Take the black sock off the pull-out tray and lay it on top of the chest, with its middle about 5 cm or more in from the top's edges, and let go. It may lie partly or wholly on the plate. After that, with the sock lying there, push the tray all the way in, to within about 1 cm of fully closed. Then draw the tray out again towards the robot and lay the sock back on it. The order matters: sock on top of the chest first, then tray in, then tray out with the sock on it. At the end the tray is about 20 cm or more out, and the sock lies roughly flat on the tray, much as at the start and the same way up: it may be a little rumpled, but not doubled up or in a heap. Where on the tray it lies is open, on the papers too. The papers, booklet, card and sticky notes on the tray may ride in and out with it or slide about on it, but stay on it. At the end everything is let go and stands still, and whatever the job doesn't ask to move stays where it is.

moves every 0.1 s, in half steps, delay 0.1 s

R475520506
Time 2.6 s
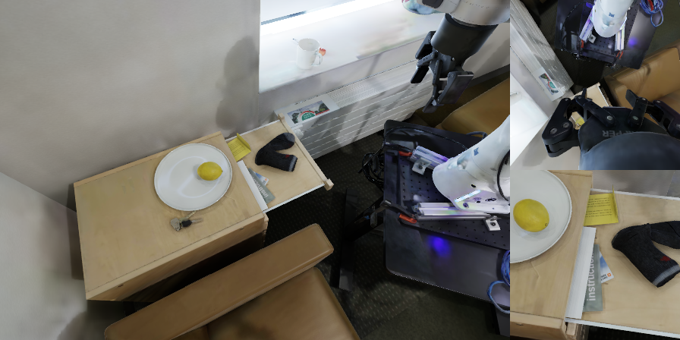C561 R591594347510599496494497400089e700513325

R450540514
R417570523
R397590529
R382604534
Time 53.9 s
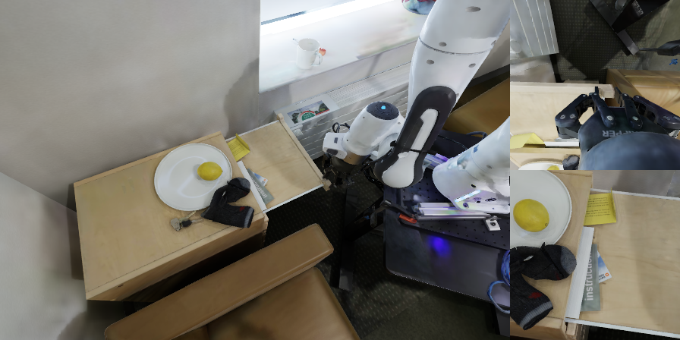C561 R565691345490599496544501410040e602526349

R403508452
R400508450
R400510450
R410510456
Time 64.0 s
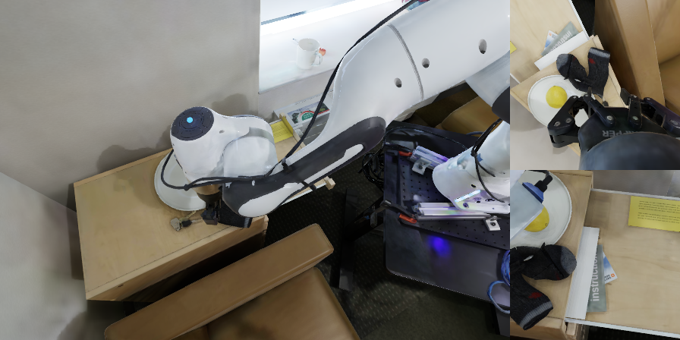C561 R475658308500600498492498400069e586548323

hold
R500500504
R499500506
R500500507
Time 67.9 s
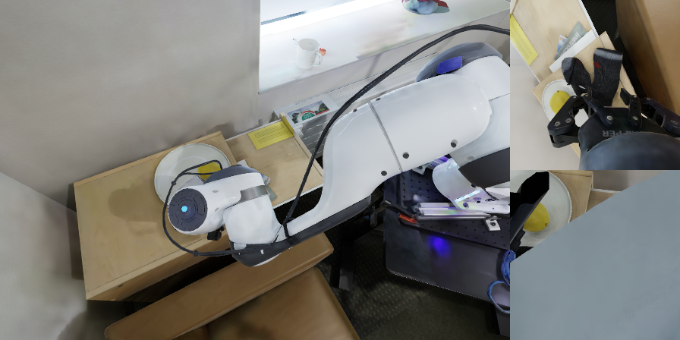C561 R476674309504595531490532406069e583565310

hold
hold
hold
R502502497
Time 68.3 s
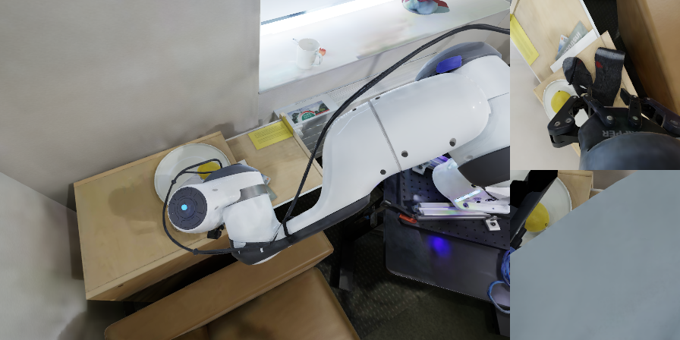C561 R476674310504595532489532406069e583565310

R502502497
R506514494
R510526494
R510532494
R510532494
R506528494
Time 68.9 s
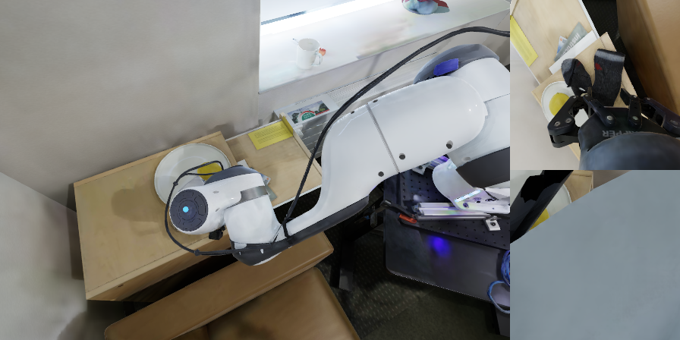C561 R477677310505595532490532406069e583566310

R501526494
R497524493
R497524493
R495524492
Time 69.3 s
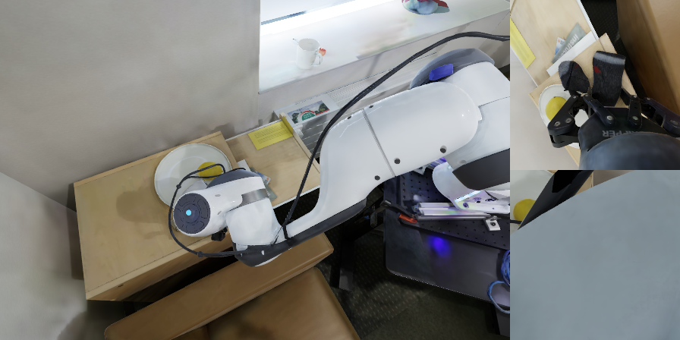C561 R478680310506595532490533406069e582567310

R495520492
R492516493
R492512493
R492508493
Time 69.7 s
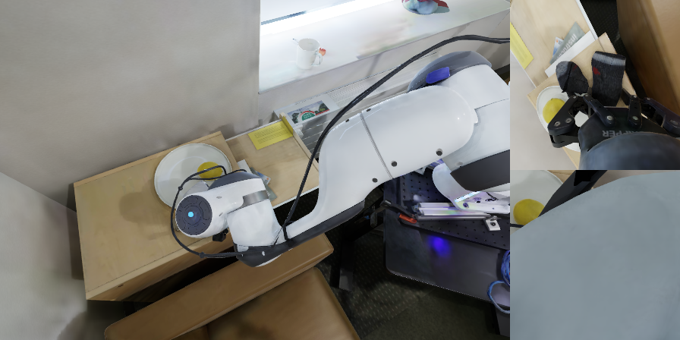C561 R479681311506595532490533406069e582568310

R492508493
R492508493
R492508493
R492508493
R494508494
R496508495
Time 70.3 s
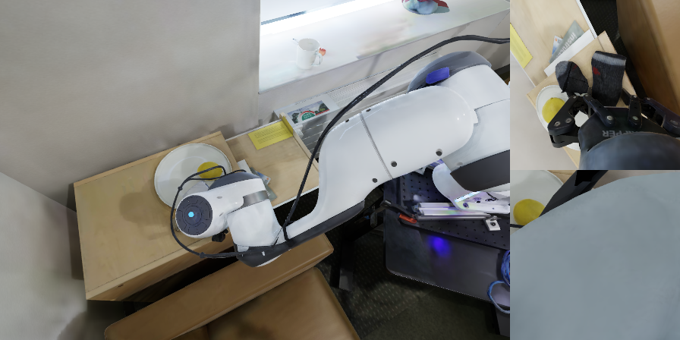C561 R478681310505595532490532406069e582568310

R499508497
R501508498
R501508498
R501508498
R501508498497500501460
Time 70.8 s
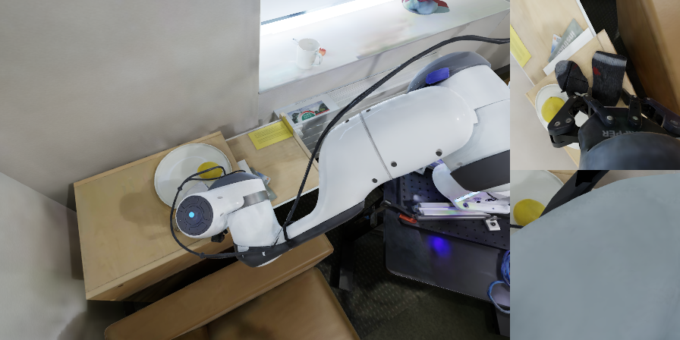C561 R477681310504595532489532406069e582568310

R501508498497500501460
R503508499498500499460
R508514495498500499460
R508518498498500499460
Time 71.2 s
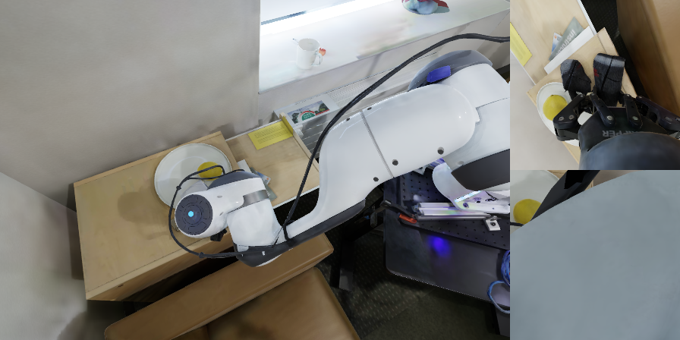C561 R476680309503595531489532406042e582568310

R511522502499502497460
R511522502499500497460
R511522502499500497460
R511522502
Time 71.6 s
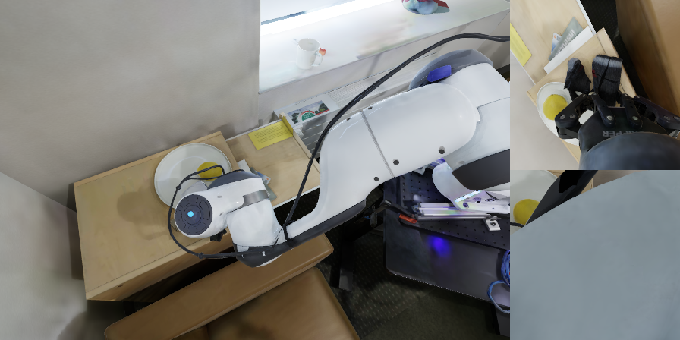C561 R476680309503595531489532406042e582568310

R511522502
R511522502
R511522502
R511522502
R511522502
R511522502
R511522502
R511522502
R511522502
R511522502
R511522502
R512494507
R513464513
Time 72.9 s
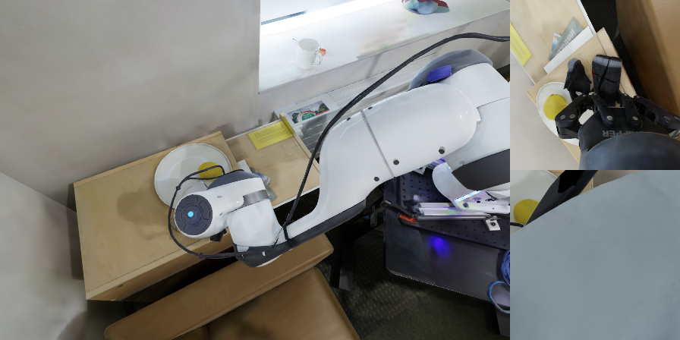C561 R476680309503595531489532406041e582567310

R520422526
R525380536
R535350555499500497462
R547334570499498495465
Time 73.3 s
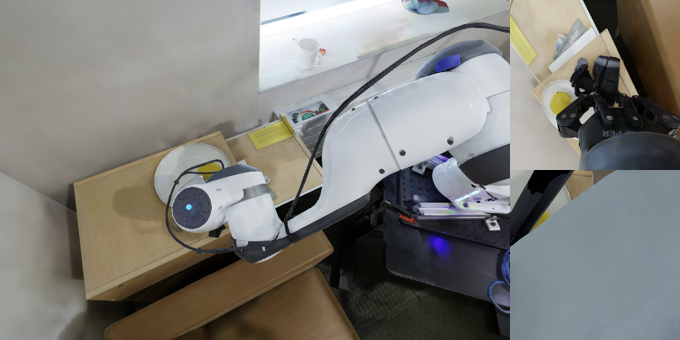C561 R475671312501595531487531406034e584560312

R577358594500498493467
R603388612501498491467
R626432624501498491467
R636464627500496493490
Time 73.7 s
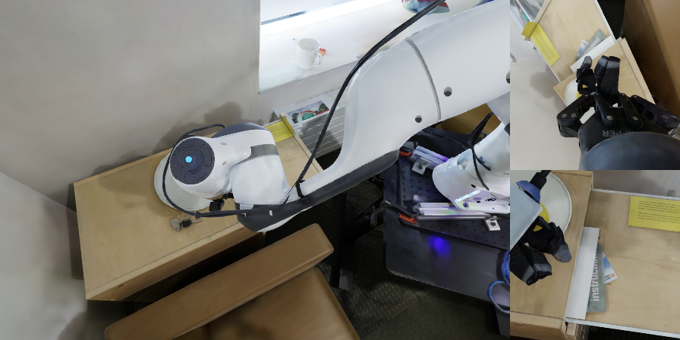C561 R481654326502595532486532406033e590544316

R641484626497494493490
R642490624497494493490
R641486623496496495490
R639482622498496496490
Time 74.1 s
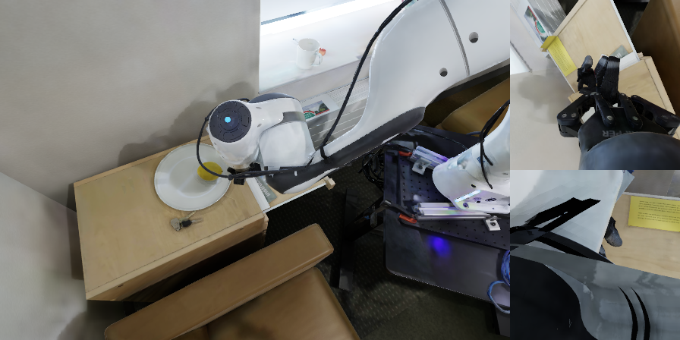C561 R497655344504595532487532406033e597531322

R636480620497494498490
R632480618497494498490
R617480600497478498490
R600480585497464498490
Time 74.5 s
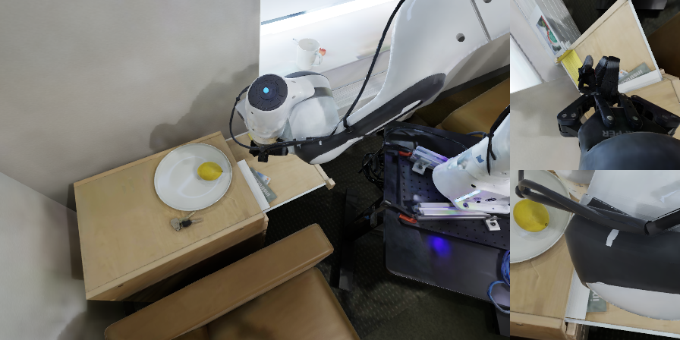C561 R512656362503594533490533406032e604523328

R582482562497454498490
R567482547497448498490
R557482541497446498490
R551482540497444498490
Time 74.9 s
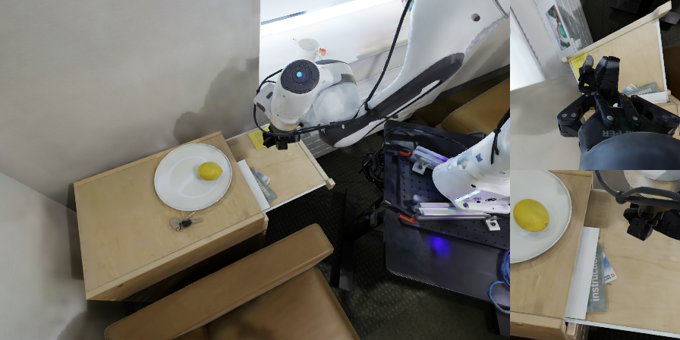C561 R520656370496595532512532406032e609519333

R549490536498446499490
R545496534498448499490
R536520510498462499490
R525540489498476499490
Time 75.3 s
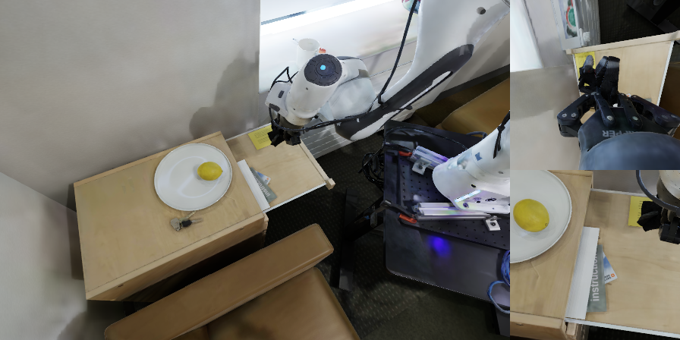C561 R524659374488595529535531412032e611517336

R513556470499486497490
R502572462501492498490
R495580450
R490584443
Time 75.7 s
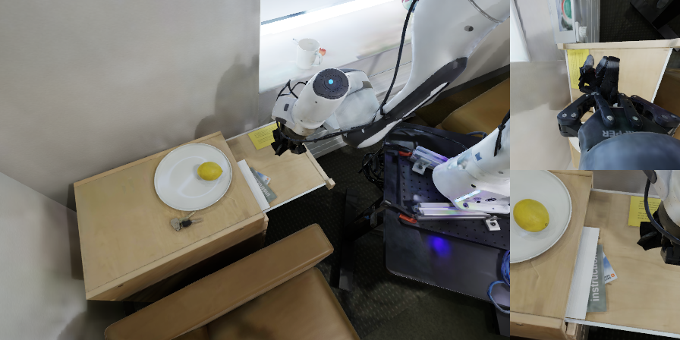C561 R527668366487596527541530414032e607521334

R485578440
R478570443
R474556445506502501490
R473546447506502501490
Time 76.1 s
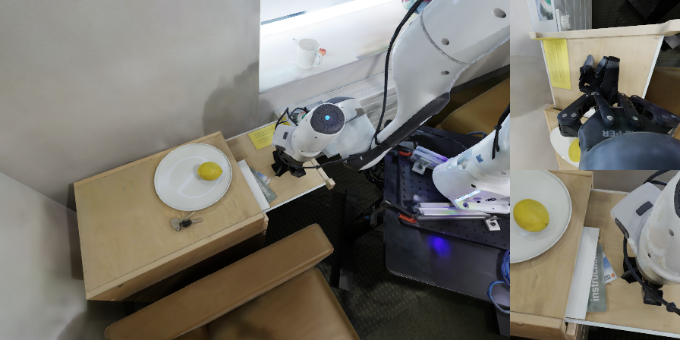C561 R527681353488596526542528414032e600527328

R474536450505504503490
R476532451505504503490
R482522471505504503490
R488520488
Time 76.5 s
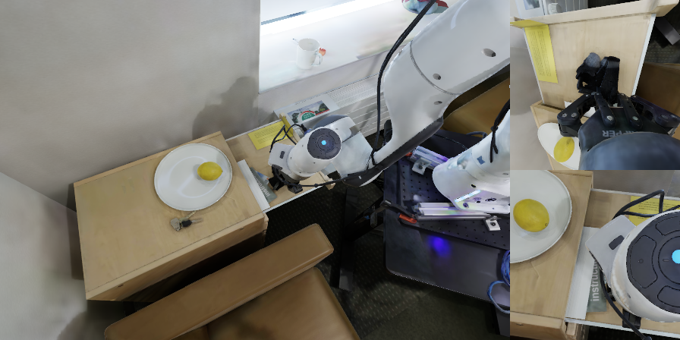C561 R524684343486596526542530414032e597531322

R493518503
R497518510
R498518511
R498518511
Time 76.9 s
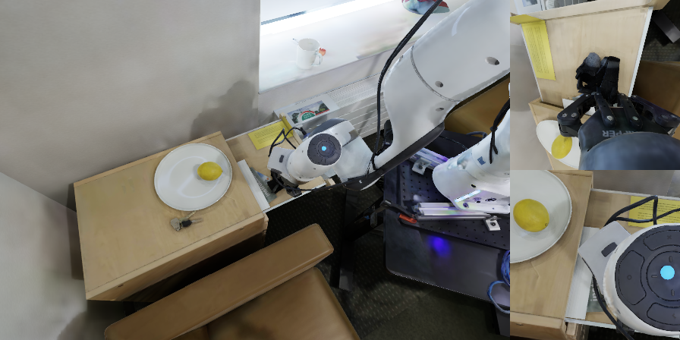C561 R523685342486595526541530414032e597532320

R498518511
R498518511
R498518511
R498518511
R498516511504504498533
R498514511504504498533
R498514511504504498533
R497512512504504498525
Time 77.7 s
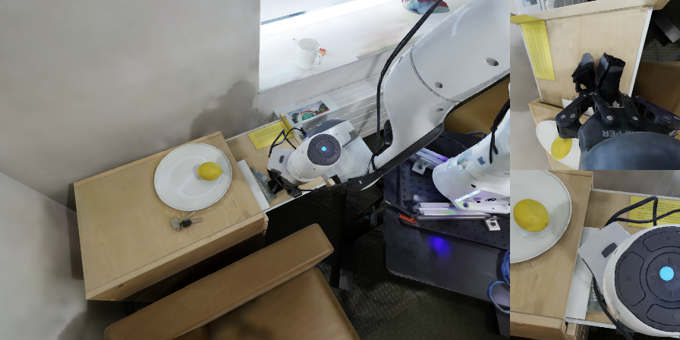C561 R524686342487595527542530414048e597532320

R493478512503504499517
R490444513502504501508
R490402513492506498508
R495366513482510491508
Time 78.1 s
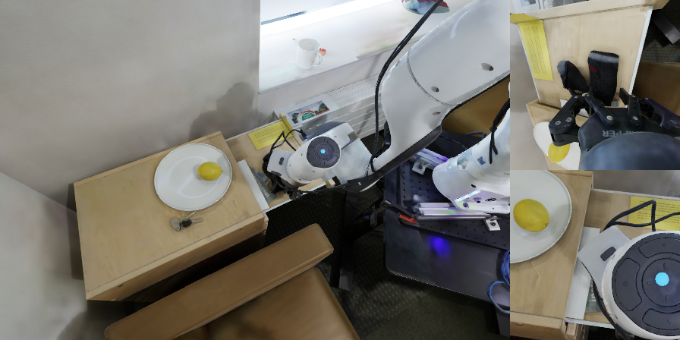C561 R523685341486595526541530414066e598530323

R505350515470512484516
R511346521461510479510
R520364521461508479514
R523386516463506480507
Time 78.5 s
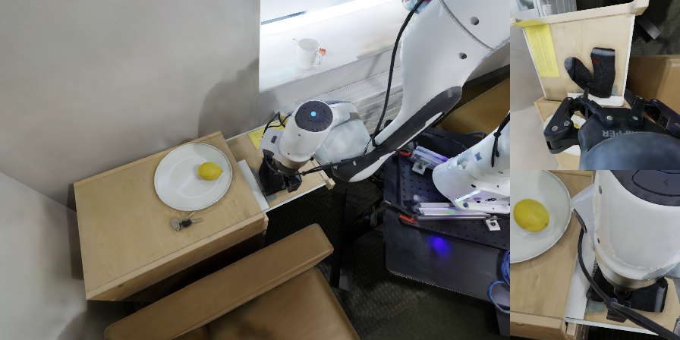C561 R521666342494599511536512408084e606521333

R524428507476502486505
R519460500486498489500
R516482496491498492500
R515492495494498494500
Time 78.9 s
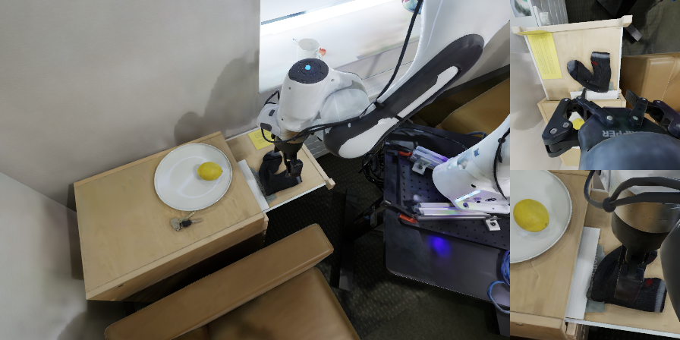C561 R522658343498600503535503406089e612516339

R514492499494498494500
R514492504496498495500
R513492505496500495500
R513492505496500495500
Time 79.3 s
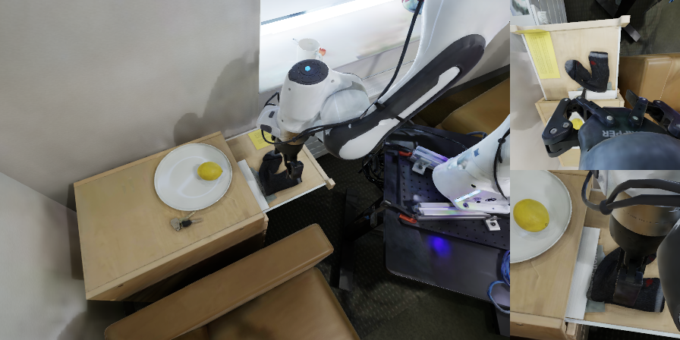C561 R522658342498600502536503407089e612516339

R513492505496500495500
R513492505496500495500
R513492505496500495500
R512490507
R508490507
R504488505
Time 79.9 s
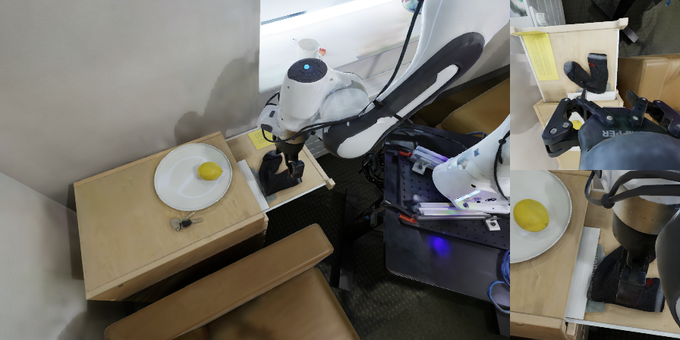C561 R523658343500600500535501406089e612516339

R503490502
R502492501
R502492501
R502492501
R502492501
R502492501
R502492501
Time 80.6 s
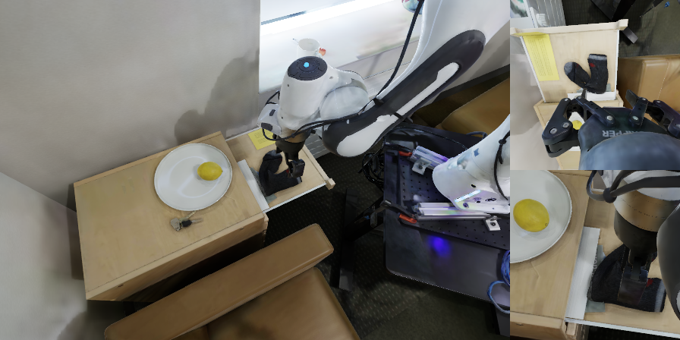C561 R523658343500600500536500407089e613516339

R502494501
hold
hold
hold
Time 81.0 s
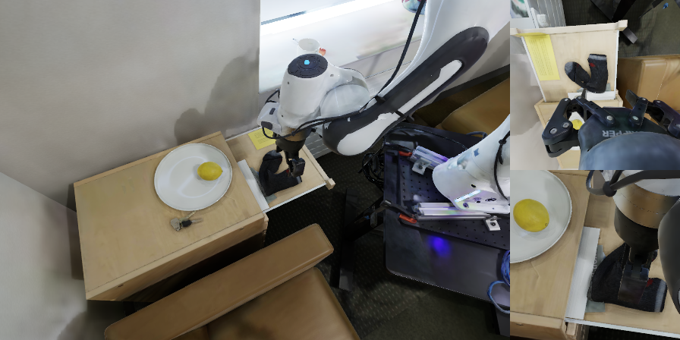C561 R523657343500600500536500407089e613516339

hold
hold
hold
hold
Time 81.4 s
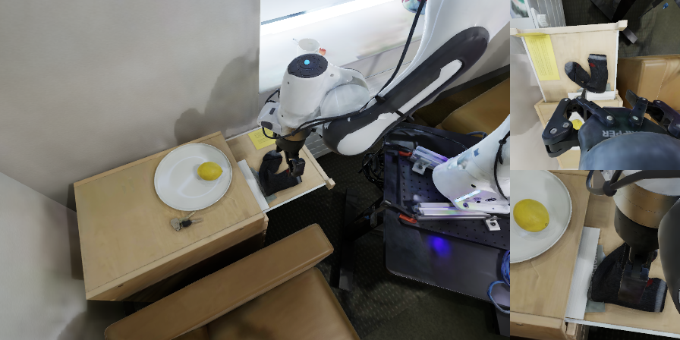C561 R523657343500600500536500407089e613516339

hold
hold
hold
hold
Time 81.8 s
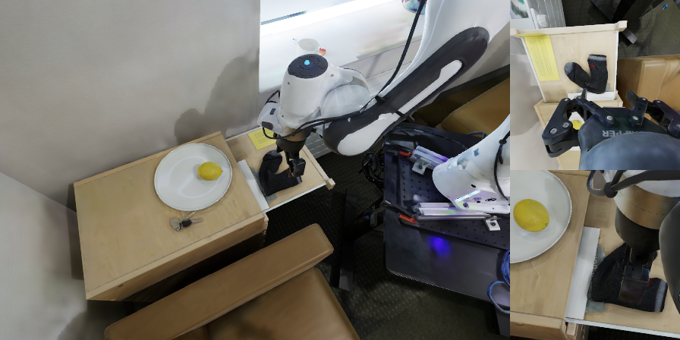C561 R524657343500600500536500407089e613516339

hold
hold
hold
hold
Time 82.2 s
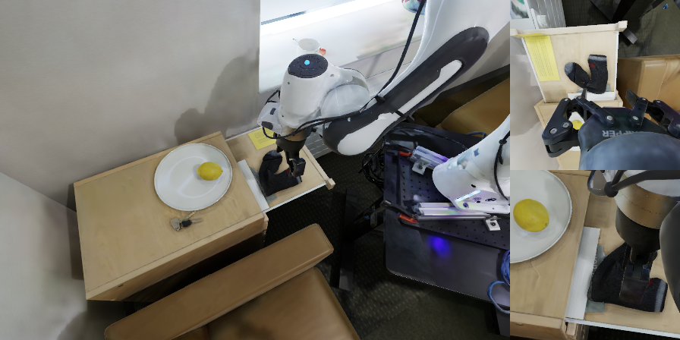C561 R524657343500600500536500407089e613516339

done
